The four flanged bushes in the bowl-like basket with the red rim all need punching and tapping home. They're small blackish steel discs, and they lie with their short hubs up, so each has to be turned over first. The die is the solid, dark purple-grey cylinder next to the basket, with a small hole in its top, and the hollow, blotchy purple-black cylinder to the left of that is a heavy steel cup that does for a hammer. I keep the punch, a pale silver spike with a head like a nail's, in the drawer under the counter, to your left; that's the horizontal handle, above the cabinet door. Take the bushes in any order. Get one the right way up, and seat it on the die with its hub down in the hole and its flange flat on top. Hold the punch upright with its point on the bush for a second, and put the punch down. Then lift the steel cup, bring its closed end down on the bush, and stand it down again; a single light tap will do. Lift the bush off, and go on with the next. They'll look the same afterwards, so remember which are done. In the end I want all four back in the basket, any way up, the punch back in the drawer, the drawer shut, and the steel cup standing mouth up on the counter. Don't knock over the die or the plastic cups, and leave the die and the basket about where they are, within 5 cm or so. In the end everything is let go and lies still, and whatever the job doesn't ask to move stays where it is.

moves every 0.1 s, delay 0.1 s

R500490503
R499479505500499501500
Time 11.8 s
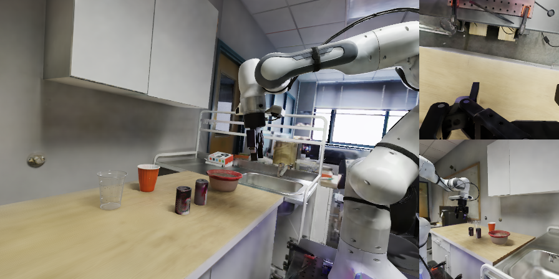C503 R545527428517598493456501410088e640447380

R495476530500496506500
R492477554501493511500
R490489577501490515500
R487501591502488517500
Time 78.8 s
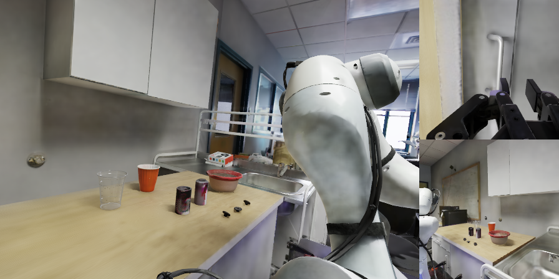C503 R483595309435559548549581467028e562477359

R488483500502500507500
R489484501502500507500
R490484501502500507500
R492487501501500506500
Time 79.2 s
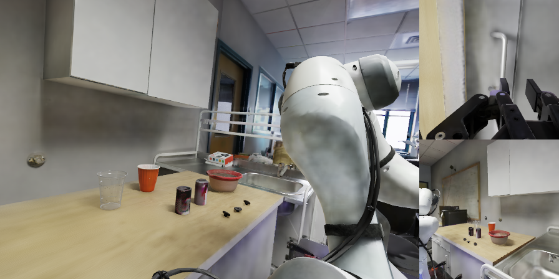C503 R481594308434558549548582467028e562477359

R495490501501500504500
R497493501
R499495502
R500497502
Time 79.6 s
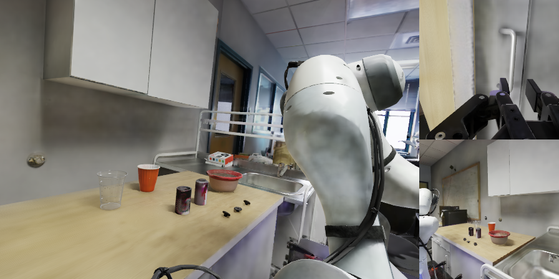C503 R479591308432555549544584468028e562477358

R500498502
hold
R502500501
R502501501
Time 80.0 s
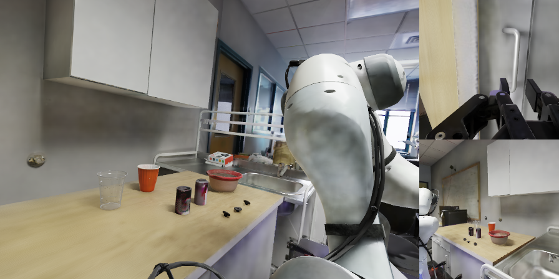C503 R479591308432554549544584468028e563477358

R502501501
R502501501
R502501501
hold
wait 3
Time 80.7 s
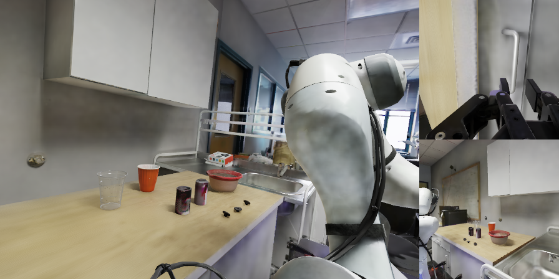C503 R479591309432554549544584469028e563477358

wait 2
R496508506
R492516513
R485523519
R479528522
R479527518
R481525513
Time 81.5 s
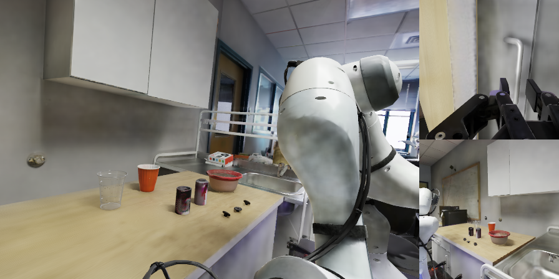C503 R476594315432554550544584469028e561477359

R484521507
R486518503
R489514499
R491512496
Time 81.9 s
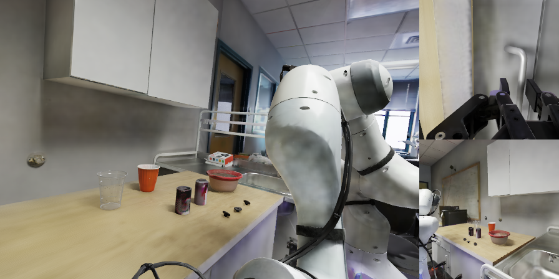C503 R473598319432554550544584469028e559479361

R492510495
R492510494
R492510494
R492510494
R494509496499500500472
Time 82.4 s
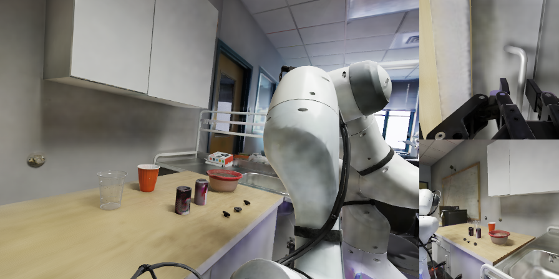C503 R472599319432554549544584469028e559480361

R496507497499500500472
R498504498499500500475
R499501499499500500484
R508499493500500499491
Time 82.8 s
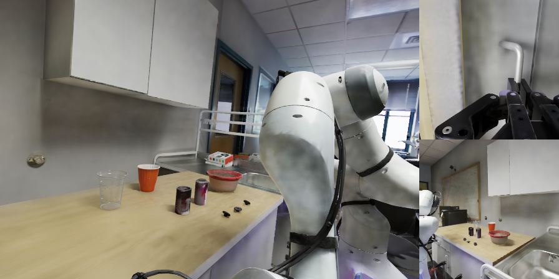C503 R470601318432554549544584469009e557482360

R517499487500500499491
R532499477500500499491
R546499466
R559499457
R567499451
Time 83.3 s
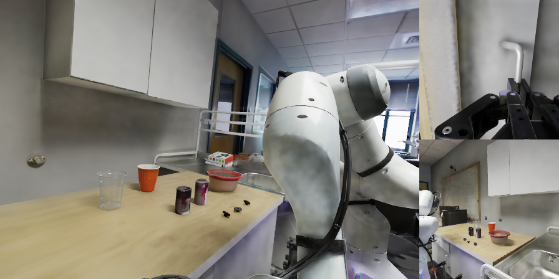C503 R474601315432554550544584469009e558482359

R569499449
R568499450
R564499452
R561499455
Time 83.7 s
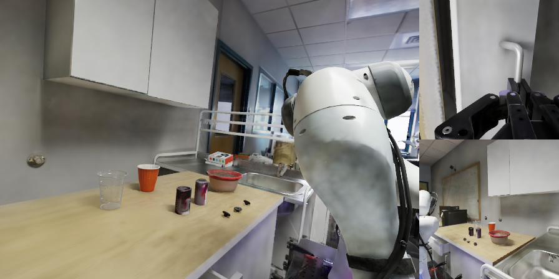C503 R491601303432554550544584469009e562482352

R559499456
R558499457
R558499456
R558499456
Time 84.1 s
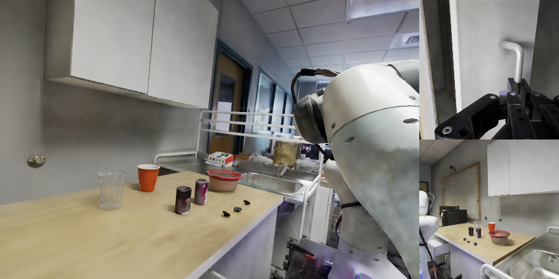C503 R507601292431554549544584469009e567483346

R555498458
R551498460e523510473
R541498468e520508477
R531498474
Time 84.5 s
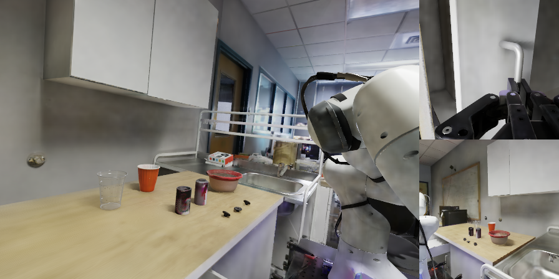C503 R521601282431554549544584469009e571486339

R519498483
R510498489
R505498492
R504498493
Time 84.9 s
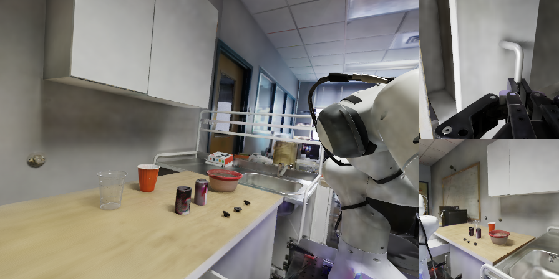C503 R526601279431554549544584469009e574487336

R504498493
R504498493
R504498493
R504498493
R504498493500501499521
R504498493500501499521
R512492488500501499520
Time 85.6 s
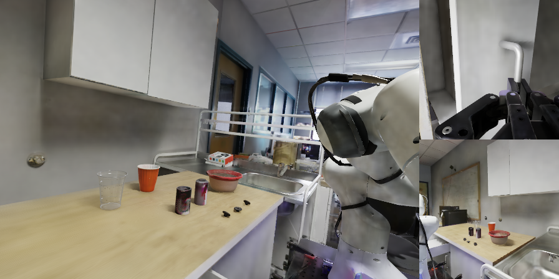C503 R526601278432554549544584468014e574487336

R521485486501500500512
R529471494500499495509
R534459504499499491506
R524445535496497482506
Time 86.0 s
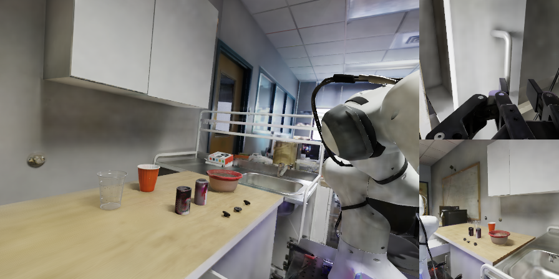C503 R531600272433558546546582465032e575486337

R512436564492495475500
R500436591489492470500
R492440611488490469500
R493453619489489472500
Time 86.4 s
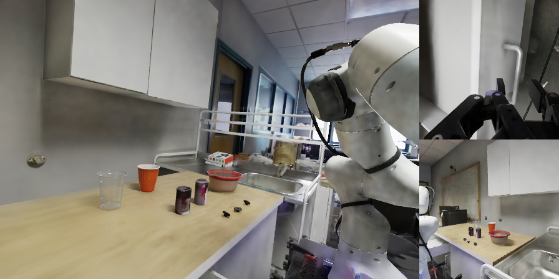C503 R534585279452581535569559458036e576468355

R498470602494491483500
R502480593496492488500
R507487575497493492500
R506495576495492489500
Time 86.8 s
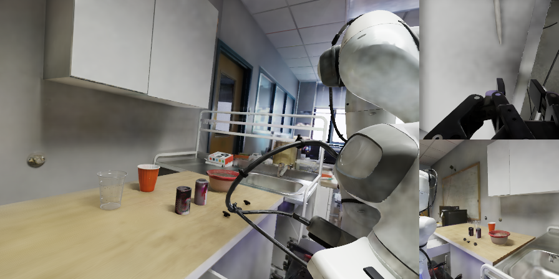C503 R530576302474595519585531457036e594449377

R500497569496494492500
R495502576494494489500
R497504564494494490500
R499525560493494489500
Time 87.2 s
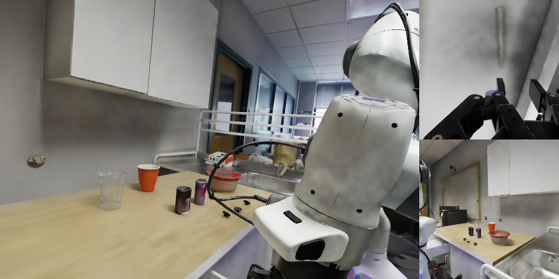C503 R529575319487599509591515461036e609445379

R502545556492494488500
R507558542494495490500
R510564528496497492500
R511554515498498495500
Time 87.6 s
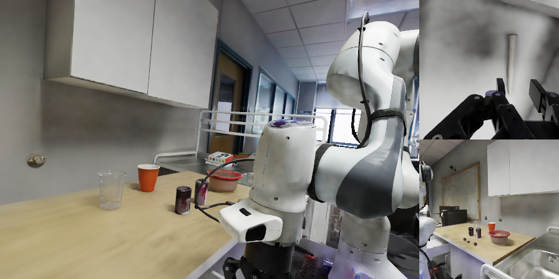C503 R526585333496600501593504464036e604445382

R510542508500498497500
R509525506
R508513506
R506504506
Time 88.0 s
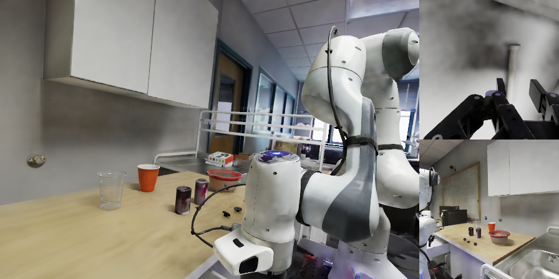C503 R527597334500600499594500467036e592448384

R505501507
R505500507
R505501507
R506501507
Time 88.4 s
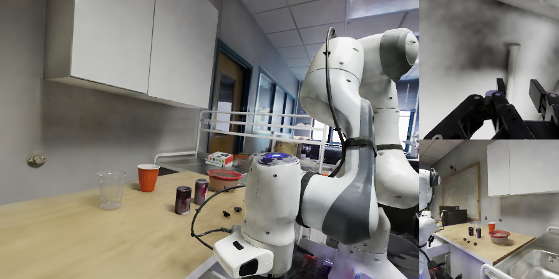C503 R527598334500600498594500467036e591449384

R506501507
R505500506
R503499505
R502498504
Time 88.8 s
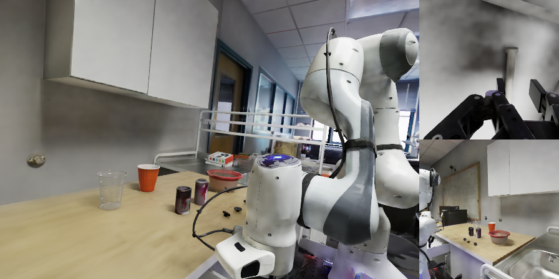C503 R528599335500600499594500466036e591449384

R501497503
R500497502
R500498501
hold
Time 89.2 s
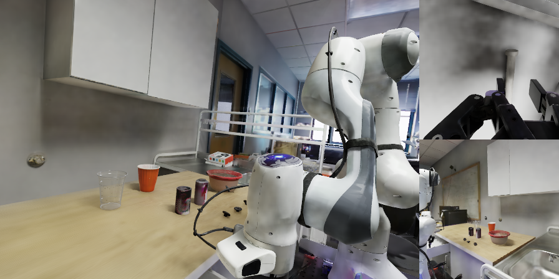C503 R528598336500600500594500466036e592448384

hold
hold
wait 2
R500509498
R500518497
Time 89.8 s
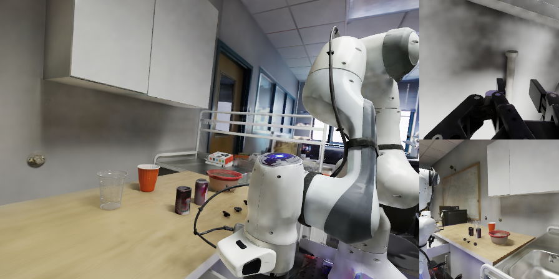C503 R528598336499600500594501466036e592448384

R500527496
R499534494
R498534492497501498500
R497531490496501498500
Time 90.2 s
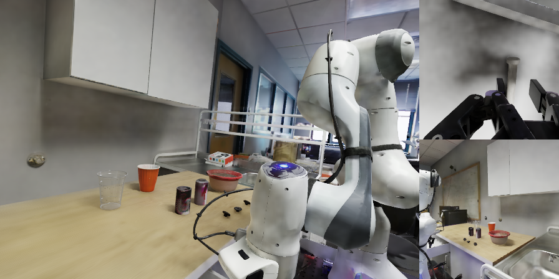C503 R529603338498600503594503467036e588450384

R495526489496501498500
R494522489496501499500
R494516490497500499500
R495512490497500499500
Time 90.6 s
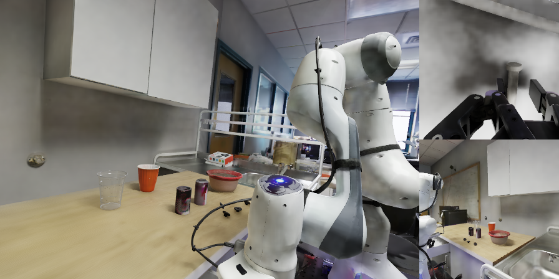C503 R530609337500600503594501466036e582453383

R495509490497500500500
R495507491
R495507492
R495507492
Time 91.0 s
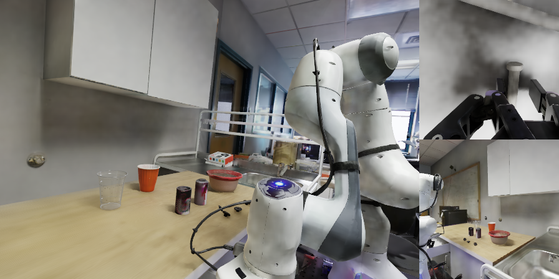C503 R529609337500600502594501466036e580453383

R496507494498500499464
R497505495498500499464
R498503497499500500467
R499501499499500500476
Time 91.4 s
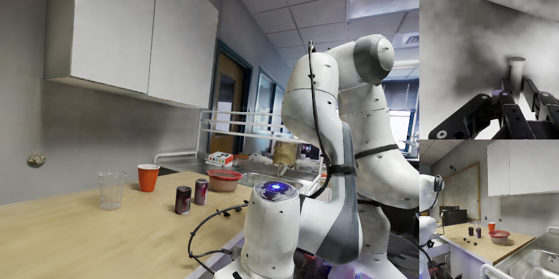C503 R529611335500600500594500466018e578455383

R500486501500500500486
R501469501500500500487
R501446502500500500487
R501426507502499500487
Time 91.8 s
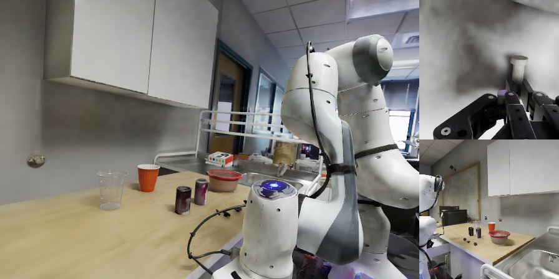C503 R528609333501600498594498465012e580454383

R502413514504498501490
R505409520506497502490
R501412542514496502490
R497416563522494501490
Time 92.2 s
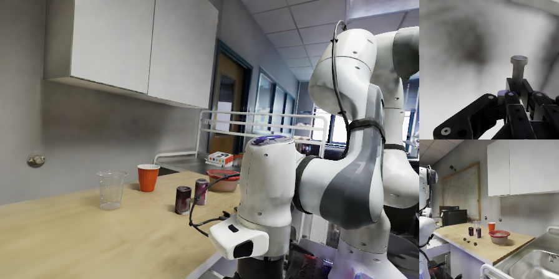C503 R526587333502600499594498465012e599447383

R491424580528494499490
R486430590531494498490
R483437594532494496490
R483441594532494494490
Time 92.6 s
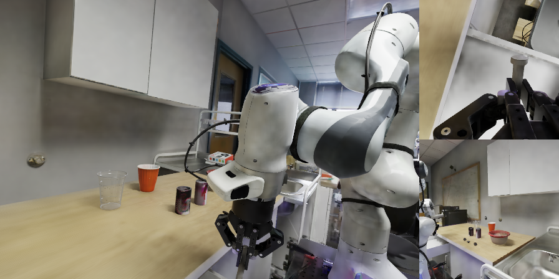C503 R521565354500597526595508471012e616444381

R482444593532494493490
R482445591533495493490
R482447590533495492490
R482449588533496491490
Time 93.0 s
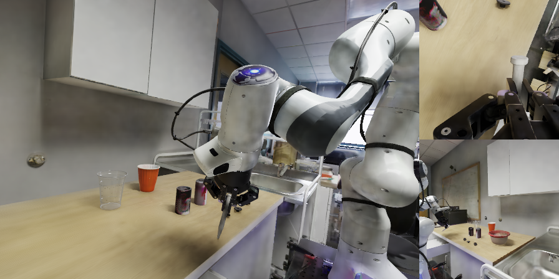C503 R514549383501582558597513480012e616444381

R481452588532497489490
R480454589532497489490
R479457589533498488490
R479459589533499488490
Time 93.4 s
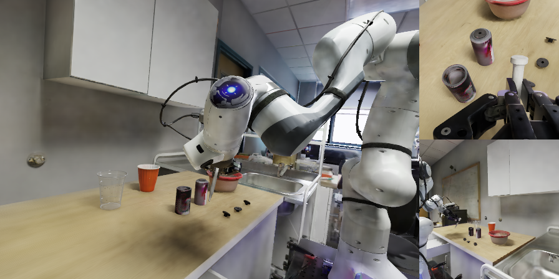C503 R507534412502556583599513489012e610444384

R479463588533500488490
R479466588532501488490
R482478578529501489490
R485488569525502490490
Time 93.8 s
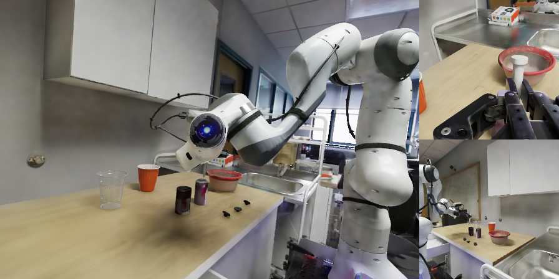C503 R499523440503523597600507495012e598446390

R492503543517503493490
R497514522510503496490
R501516506505503498490
R503514500503503499490
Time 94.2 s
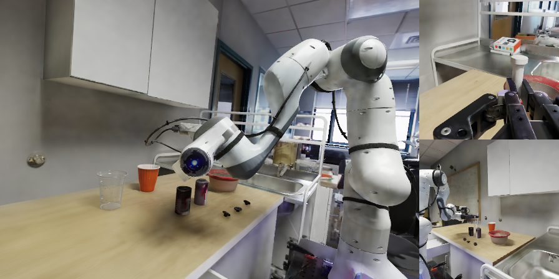C503 R495526454504506600600501496012e587449396

R504505498502503499490
R505498498502502499490
R505493498
R506490498
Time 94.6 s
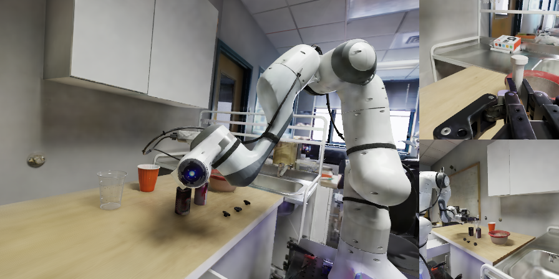C503 R495531455504505600600500496012e583451398

R506490498502502500490
R506491498502502500490
R506492498
R505494498
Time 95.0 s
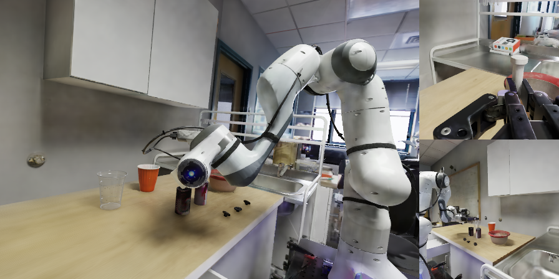C503 R495529454505504600600500495012e583451398

R504496499
R504498500
R503499500
R503499500
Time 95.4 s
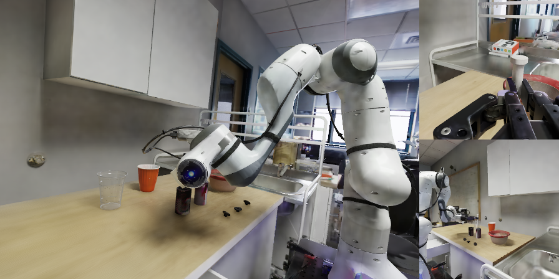C503 R495528454505503600600500495012e583451398

R503500500
R503500500
R502501501
Re500500504
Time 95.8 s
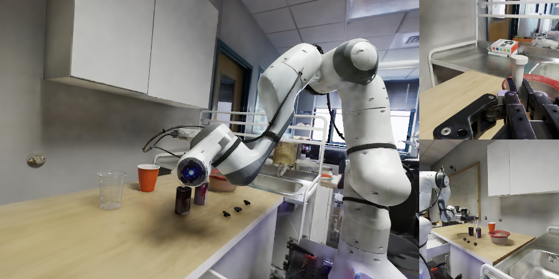C503 R496528454506503600600501494012e584451398

hold
hold
hold
hold
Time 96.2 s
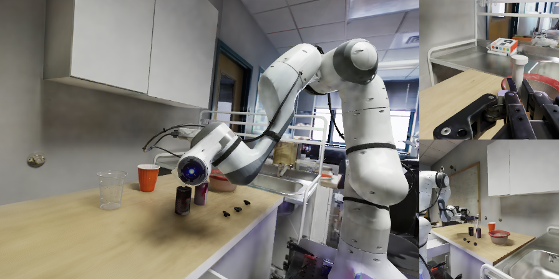C503 R496528454506504600600500494012e584451398

hold
hold
hold
hold
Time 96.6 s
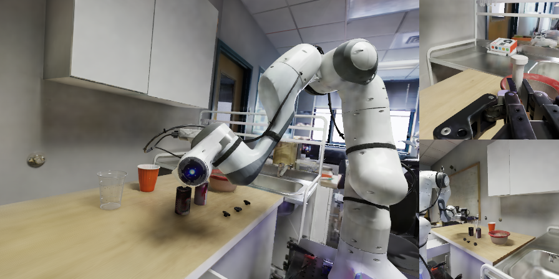C503 R496528454506504600600500494012e584451399

hold
hold
hold
hold
hold
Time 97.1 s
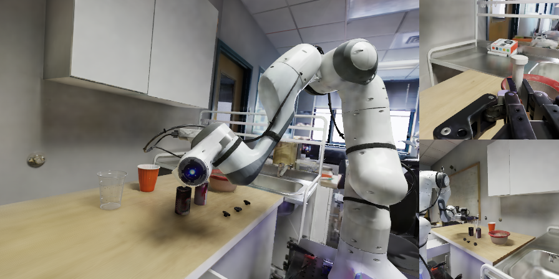C503 R496528454506503600600500494012e584451399

hold
R498505499
R497510499
R497512499
R497513499
R498512499
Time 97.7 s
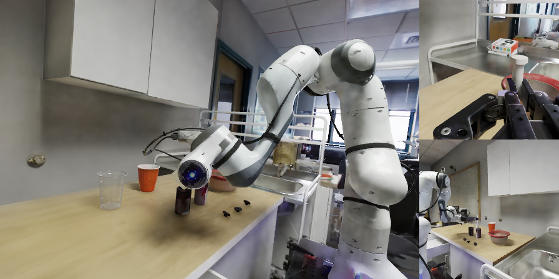C503 R496530454505503600600498495012e583451399

R498512499
R498510499
R498510499
R498510499498501502490
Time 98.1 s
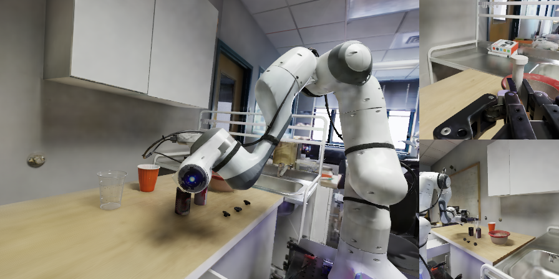C503 R496531454505502600600498495012e582452400

R498510499498501502490
R498510499498501502490
R498510499498501502490
R498510499
R498510499
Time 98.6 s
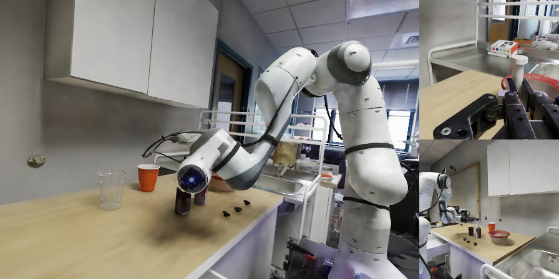C503 R496531454506502600600499494012e582452400

R498510498
R498510498
R498510498
R498510498
R498510498
R498510498
R498501498
R498491498
R498480498497500501490
R499468497496500501490
R502470489487500500490
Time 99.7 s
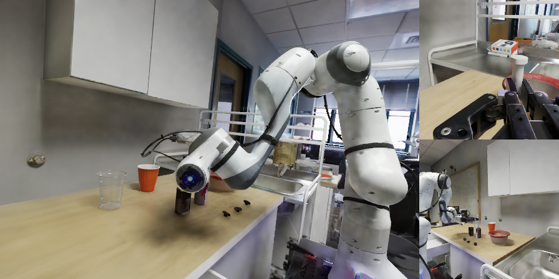C503 R495530454506502600600500494013e582452400

R506474480478500500490
R509485472470500501490
R510492467466499502490
R511501465463498502490
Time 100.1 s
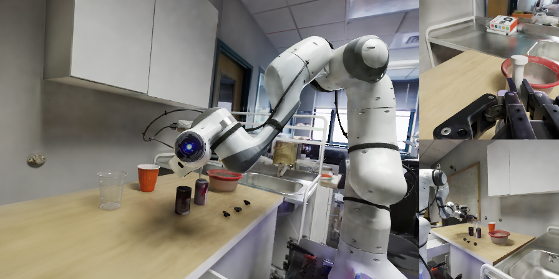C503 R495529449507525597600500492013e590448396

R511507465463498502490
R511512466462498502490
R511516467463498503490
R512520468463497503490
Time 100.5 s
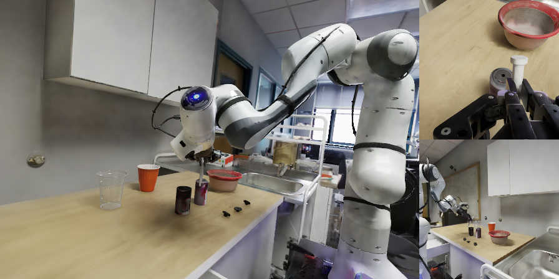C503 R497535436507561579600499491013e601445391

R512522467463497504490
R512525467463497504490
R511526466463497505490
R510528465463497505490
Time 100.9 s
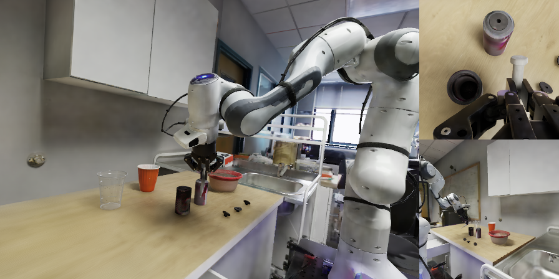C503 R499545426507588548600497491013e606444389

R509530464464497506490
R508532468468497506490
R506534472473497506490
R503533481483497505490
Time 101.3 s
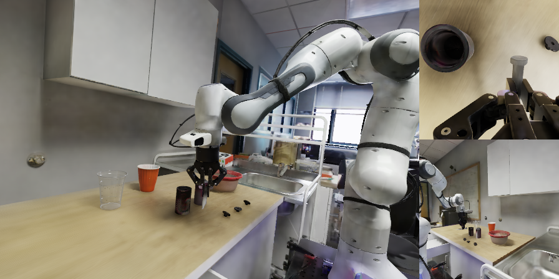C503 R502557415505599512600496491012e607444391

R500531489490497505490
R498527494495497504490
R497523496498498504490
R496517497499498504490
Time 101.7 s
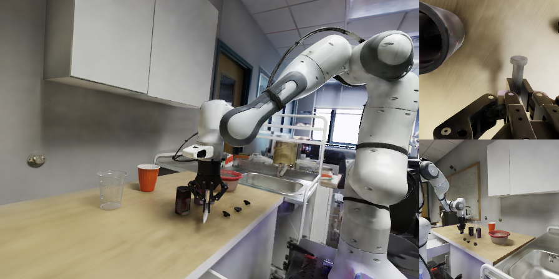C503 R503569412504600501600496492012e604445394

R496514498499498504490
R496509500500498504490
R496507501500498504490
R496505501501498504490
